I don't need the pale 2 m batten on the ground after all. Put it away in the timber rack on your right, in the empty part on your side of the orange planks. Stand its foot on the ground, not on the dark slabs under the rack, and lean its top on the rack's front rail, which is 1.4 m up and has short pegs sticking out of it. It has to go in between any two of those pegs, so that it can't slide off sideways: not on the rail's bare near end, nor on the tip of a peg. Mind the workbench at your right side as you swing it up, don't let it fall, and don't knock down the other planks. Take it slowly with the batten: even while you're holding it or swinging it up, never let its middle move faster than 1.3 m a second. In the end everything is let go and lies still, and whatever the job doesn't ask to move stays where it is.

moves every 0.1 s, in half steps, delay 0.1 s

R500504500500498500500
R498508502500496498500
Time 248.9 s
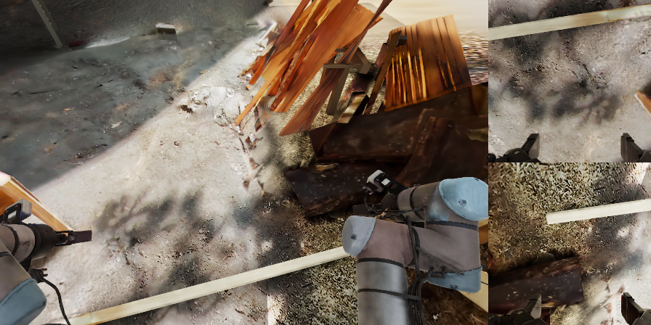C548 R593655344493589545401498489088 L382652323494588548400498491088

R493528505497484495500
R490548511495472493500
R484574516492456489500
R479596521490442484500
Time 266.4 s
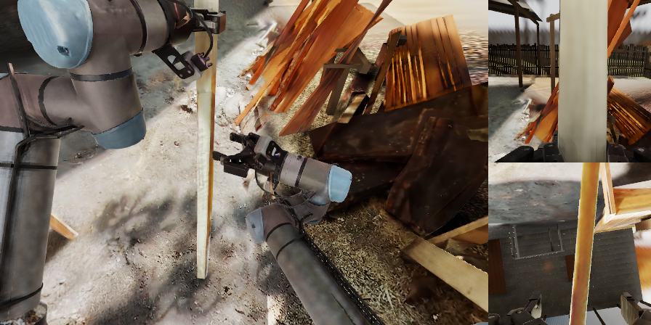C548 R479604366410500544456486411087 L484539391546522586588499453040

R419490533500498498469
R429494530500500500469
R446498523500500500475
R464498515500500500489
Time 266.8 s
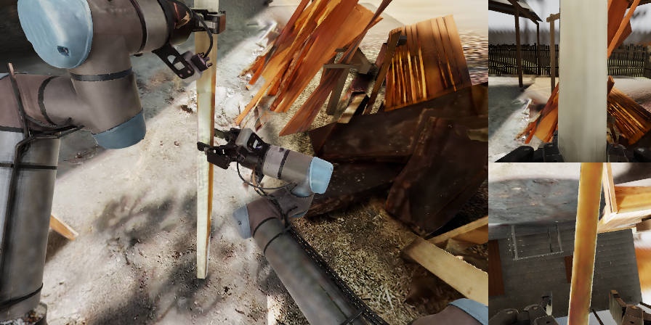C548 R470603370410501544457486411062 L484539391546522586588499453040

R479498509502500500460
R488498502502500500460
R494498499502500500460
R498496498500500500460
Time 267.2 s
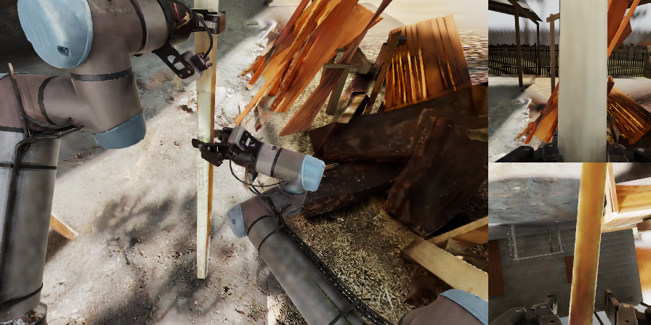C548 R468603371410501544457486411047 L484539391546522586588499453040

R498496498500500500460
R498498498500500500468
R498496498500498500477
R498496498500498500477
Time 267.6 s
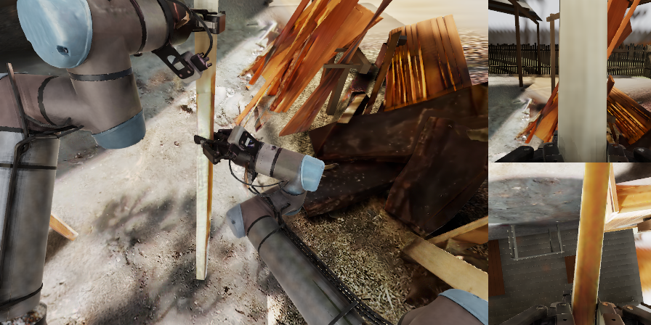C548 R467603371410501544456486411023 L483539391546522586588499453040

R498496498500498500477
hold
hold
hold
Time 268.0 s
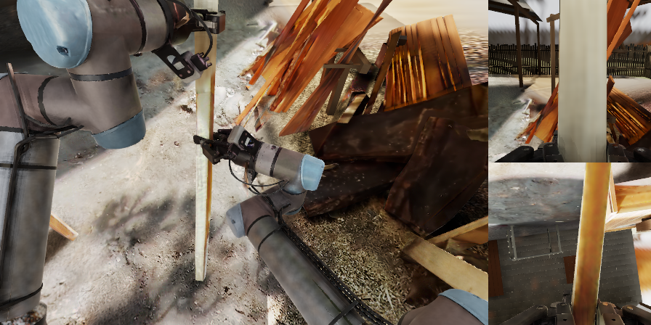C548 R467603371410501543457486411023 L483538391546522586588500453040

hold
L502502500500500500540
L500502500500500500540
L499504496500500500540
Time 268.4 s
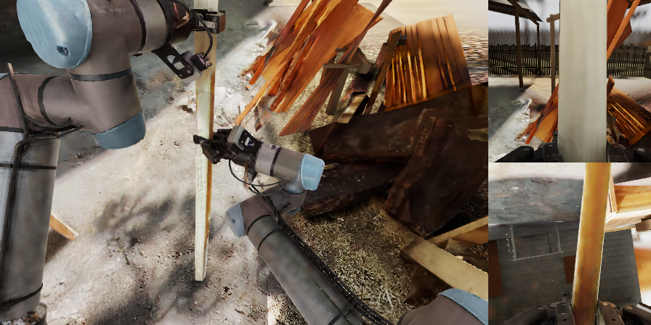C548 R467603371410501543457486411023 L483538391546522586588500453040

L497504493500500500540
R502498500 L492510485500500500540
R504498503 L489512478500500500526
R509492507502502500490 L482520469500500500510
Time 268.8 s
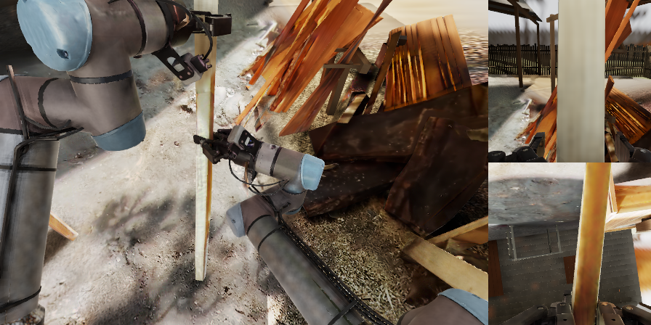C548 R467603371410501543457486411022 L483539390546522586588499453080

R514488512500504500490 L477524460500500500508
R527480524500506500490 L473530452
R540472534500508500490 L469534445
R557466551498512500490 L466538441
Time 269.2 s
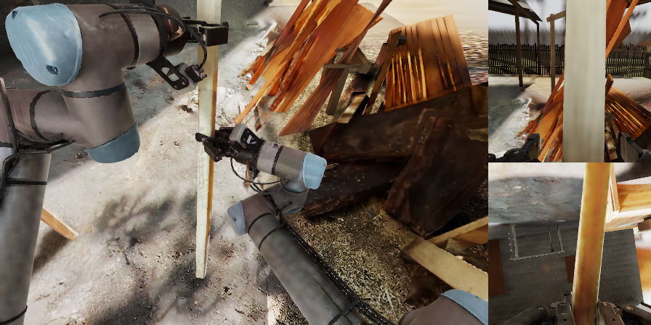C548 R470601373411501545456486411022 L481542385546522586588499453088

R574462565498514500490 L465542436
R591464582498518500490 L463544434
R604466594496522499490 L463544432
R615472603496524499490 L463544434
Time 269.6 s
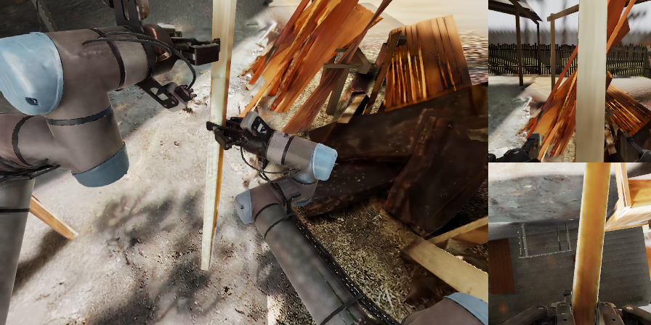C548 R479597381414501551450486415022 L476547377546522586588499453088

R622476608496524499490 L463542434
R627484613496526499490 L466540439
R631488614496526501490 L468538443
R633494616496526501490 L471534449
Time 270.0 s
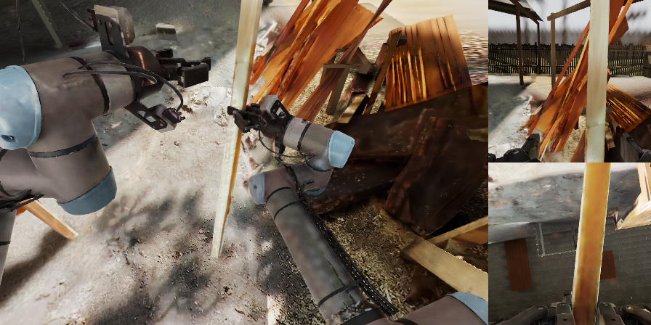C548 R493594394420502559441485421022 L472552369546522586588499453088

R633498616496526501490 L474530456
R633500616498526502490 L479524465
R633502616498526502490 L484518473
R633504616498526502490 L488512482
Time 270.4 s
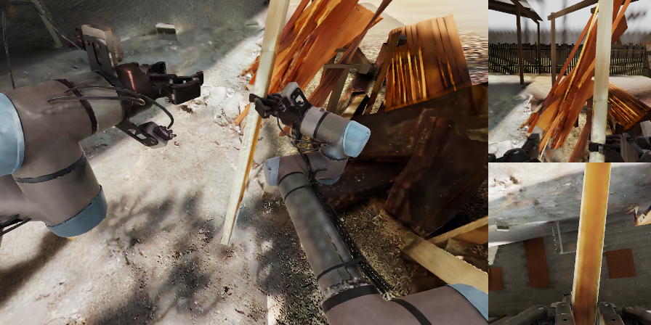C548 R509594408427502568433484428022 L470555364546522586588499453088

R633504616498528502490 L493506491
R633506616498528502490 L497504495
R633506616498528502490
R633504616500528500490
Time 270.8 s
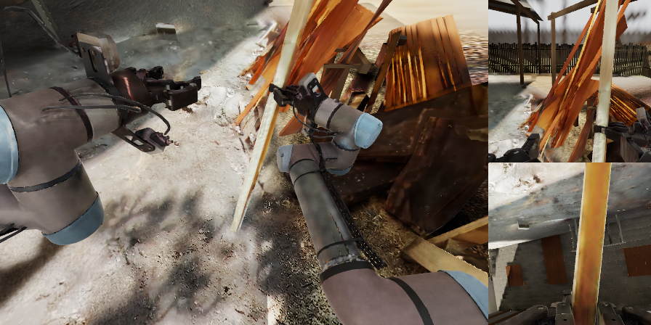C548 R525594422435502576425483436022 L469556363546522586588499453088

R633504618500526500490
R633504618500526500490
R633504618500526500490
R633506616500526500490
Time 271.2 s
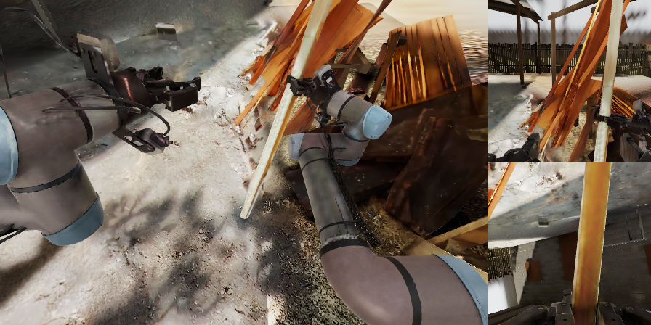C548 R541594437444502583418483445022 L469556363546522586588499453088

R633506616500528500490
R633506616500528500490
R633506616500528500490
R633506616500528500490
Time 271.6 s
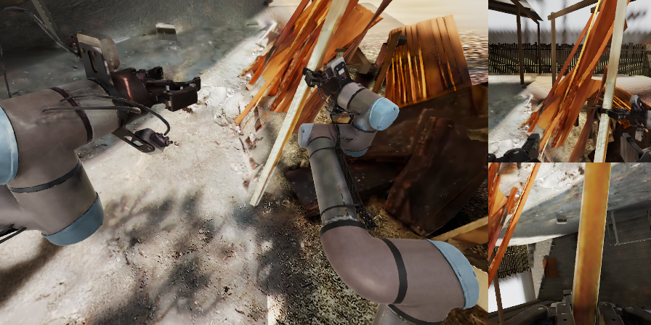C548 R557595451454502589412483455022 L469556363546522586588500453088

R631508614500526500490
R624508606500524500490
R617508601500524500490
R603506587498520502490
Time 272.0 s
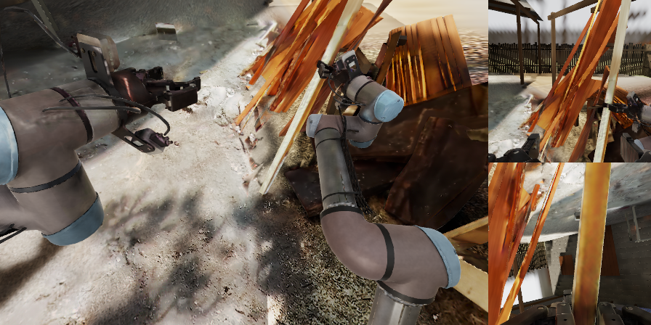C548 R573596464464502593408483465022 L469556363546522586588500453088

R590506577498518502490
R568504560498514502490
R552504546500510500490
R534504531500508500490
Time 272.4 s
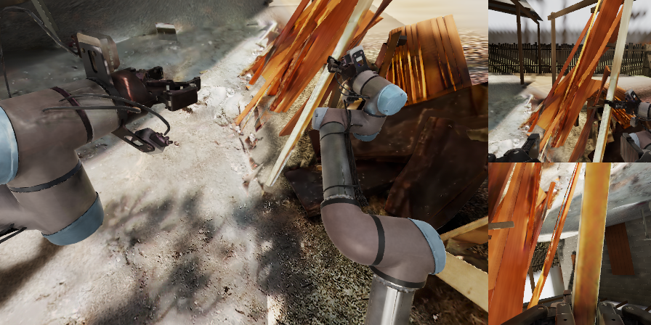C548 R583596473470503596406482471022 L469556363546522586588500453088

R522502519
R512502512
R507502507
R504502503
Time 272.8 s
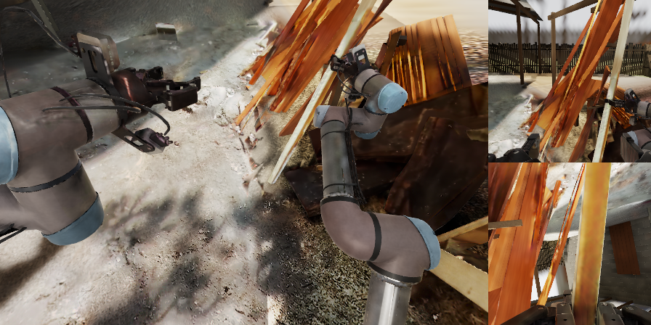C548 R585596475473502596405483473022 L469556363546522586588499453088

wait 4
R501502504
R505504507
R510506512498500502490
R514506514
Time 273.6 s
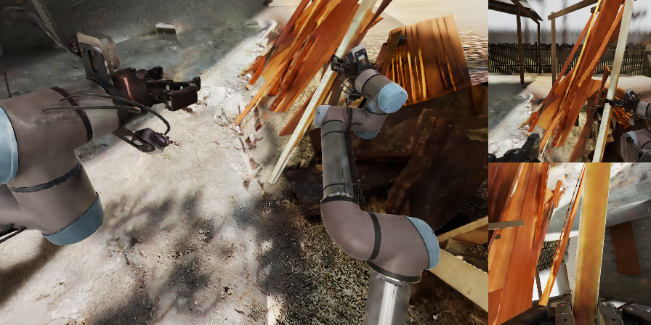C548 R586597476473503596405482474022 L469556363546522586588499453088

R518506517497500504490
R520508519
R516506514
R518506513497500504490
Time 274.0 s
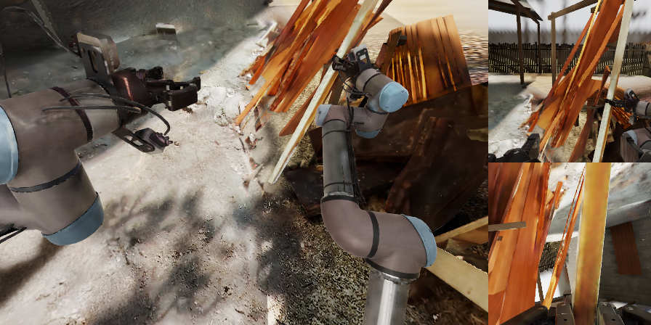C548 R588598478473503596405481474022 L469556363546522586588499453088

R521508509
R523508509497500506490
R527510508
R521508507
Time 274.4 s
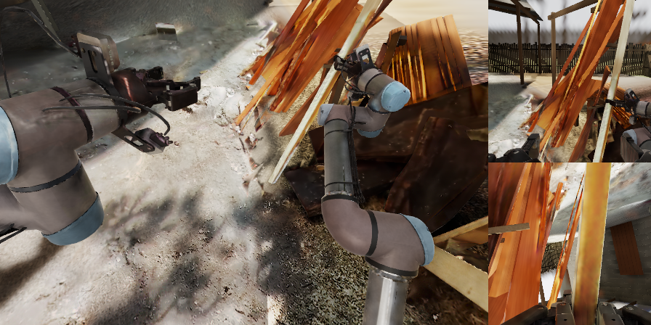C548 R591599479473504596406479474022 L469556363546522586588499453088

R522508505499498504490
R522508505499498504490
R518506505
R520506505499500504490
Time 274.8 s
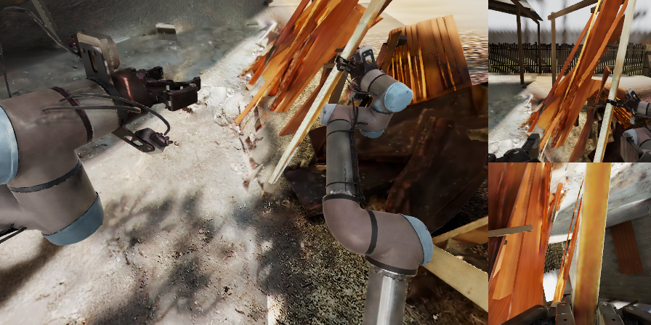C548 R594600480472504596406478474022 L469556363546522586588499453088

R522508505
R523508507499500506490
R525510508
R525514508499500506490
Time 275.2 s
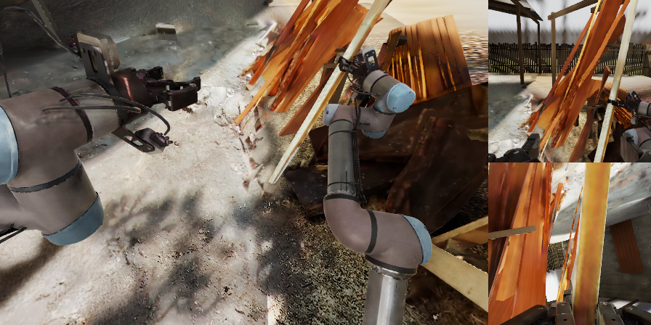C548 R596601481472504596406476474022 L469556363546522586588499453088

R525516508
R523516505497500506490
R522516505
R518514505
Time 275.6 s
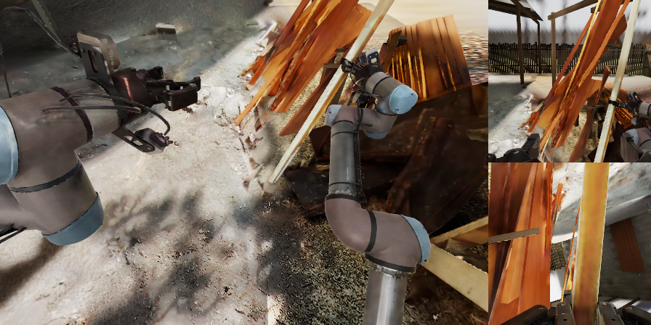C548 R599603482472504596407474474022 L469556363546522586588499453088

R514514504
R508514503
R504512501
R500510500
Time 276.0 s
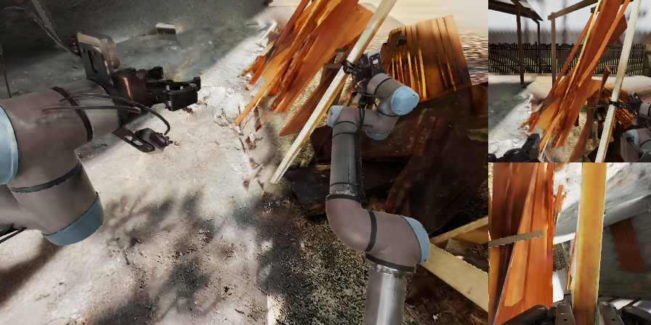C548 R601604482472504596407473474022 L469556363546522586588499453088

R500512500
R498514500
R498516502
R496518501
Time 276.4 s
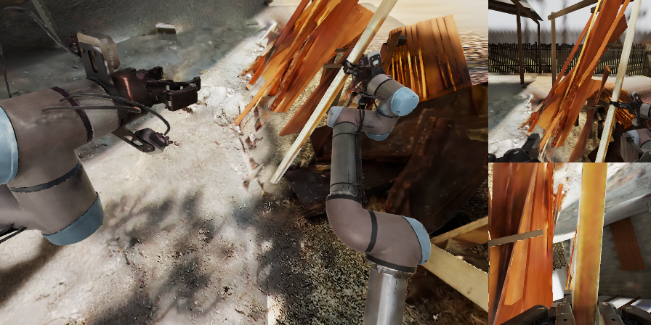C548 R601604481473503596407474474022 L469556363546522586588499453088

R495520503
R500500500500500500490
hold
hold
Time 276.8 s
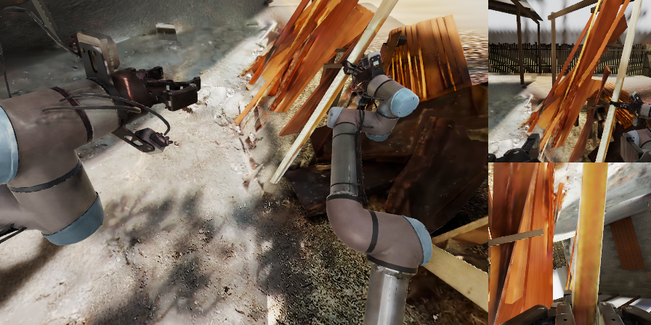C548 R601604481473503596407474474022 L469556363546522586588499453088

hold
hold
hold
hold
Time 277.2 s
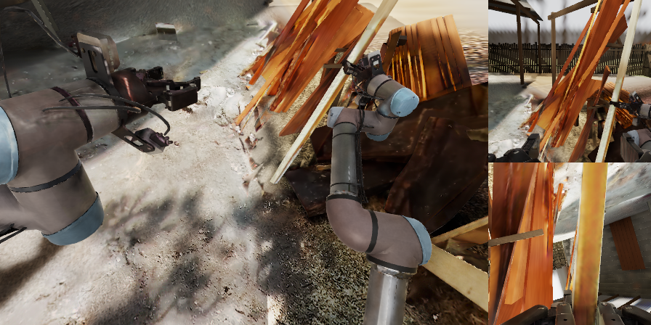C548 R601604481473503596407474474022 L469556363546522586588499453088

hold
R500502498500500500540
R500502498500500500540
R501502496500500500540
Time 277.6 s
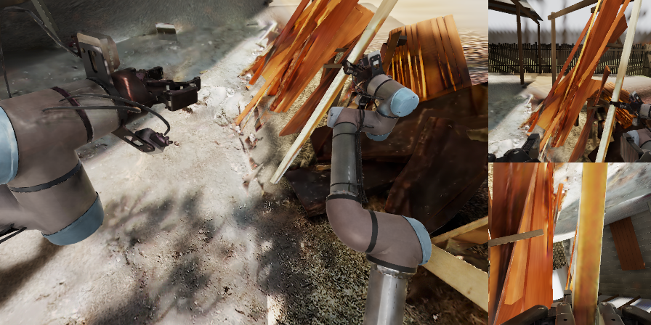C548 R601604481473503596407474474022 L469556363546522586588499453088

R501502496500500500540
R501500494500500500540
R503498492500500500540
R507496479500500500532
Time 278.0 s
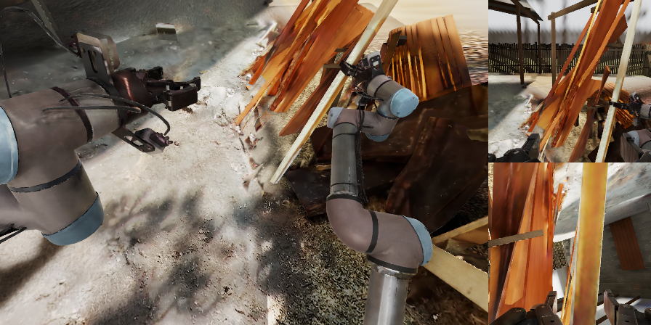C548 R601605481473503596407474474062 L469556363546522586588499453088

R513496467500500500526
R521494440500500500525
R526494417500500500517
R530496391
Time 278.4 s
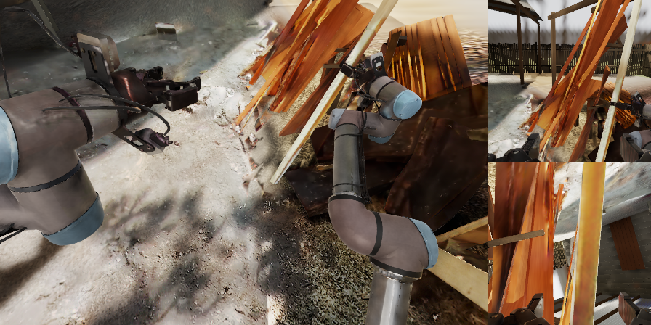C548 R603604476473503596407474474087 L469556363546522586588499453088

R532500371
R528508359
R523514352
R517520355
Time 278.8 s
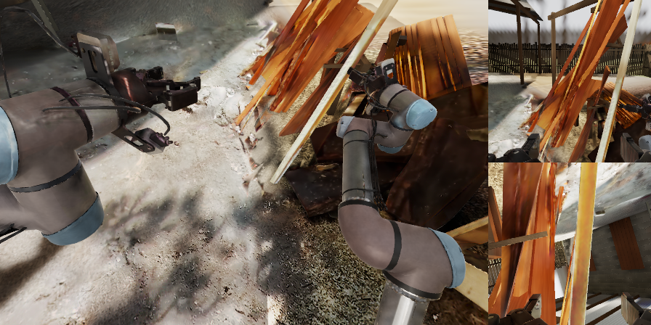C548 R606604461473503596407474474087 L469556363546522586588499453088

R509524362
R504524383
R502522403
R500516431
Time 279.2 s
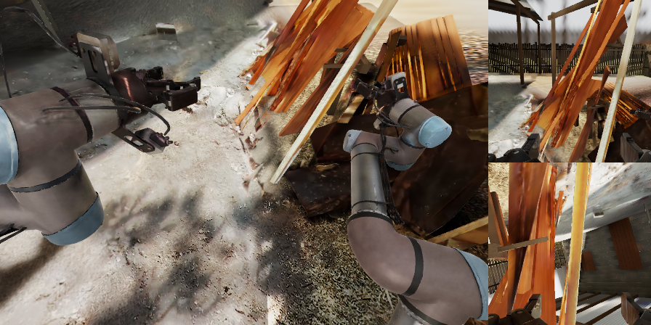C548 R607607445473503596407474474087 L469556363546522586588499453088

R501512454
R500506472
R500504484
R501502492
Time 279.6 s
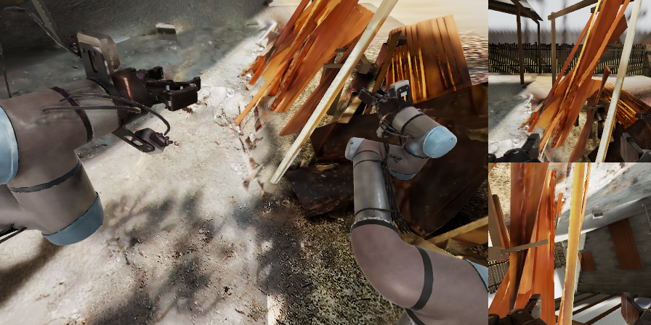C548 R607608440473503596407474474087 L469556363546522586588499453088

hold
hold
hold
hold
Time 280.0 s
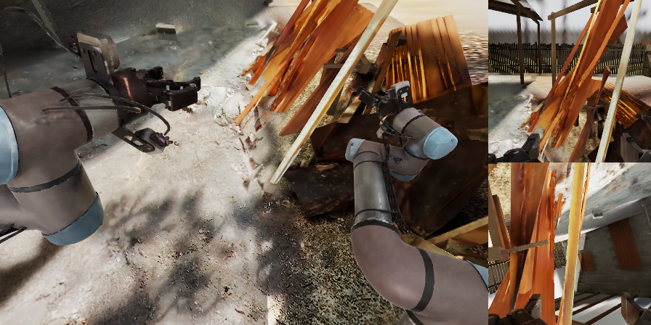C548 R607608440473503596407474474087 L469556363546522586588499453088

hold
hold
hold
hold
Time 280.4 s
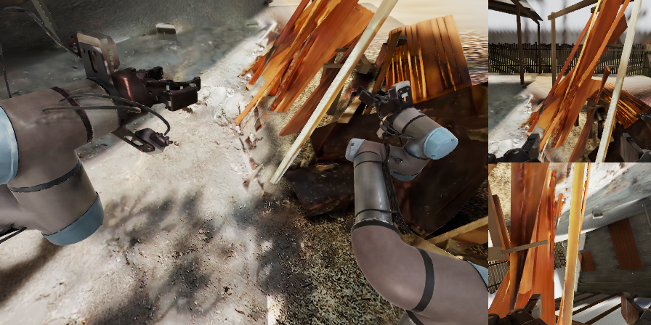C548 R608608440473503596407474474087 L469556363546522586588499453088

hold
hold
hold
hold
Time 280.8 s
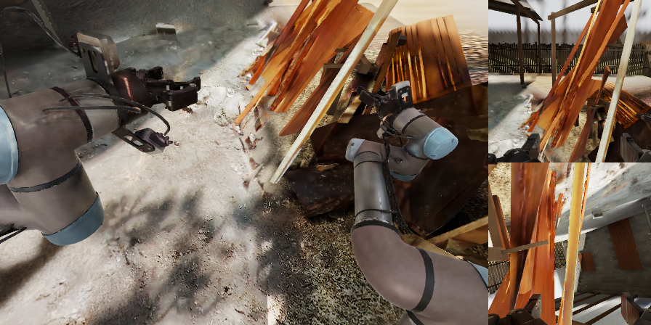C548 R608608440473503596407474474087 L469556363546522586588499453088

hold
hold
hold
hold
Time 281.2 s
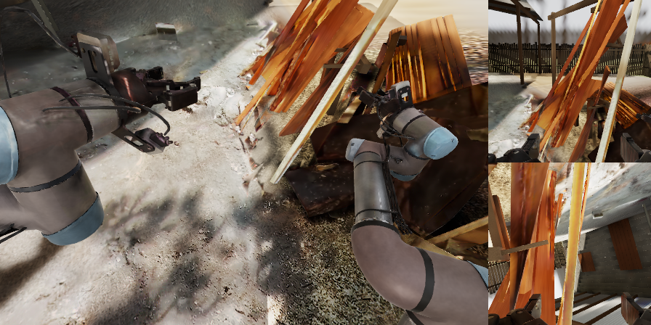C548 R608608440473503596407474474087 L469556363546522586588499453088

done
